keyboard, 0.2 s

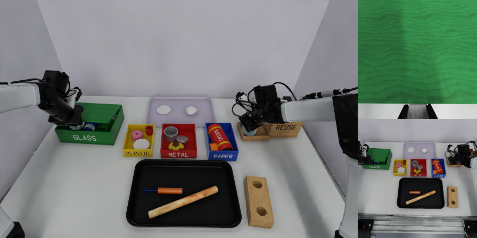R 287 592 683, -6 71 71, -83 36 -42, 61. L -367 552 611, 4 87 49, 100 0 -7, 18. Camera 677, 1 66 75, 100 -1 0

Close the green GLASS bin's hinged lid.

R> x41 L> f13 w1 k3 x4
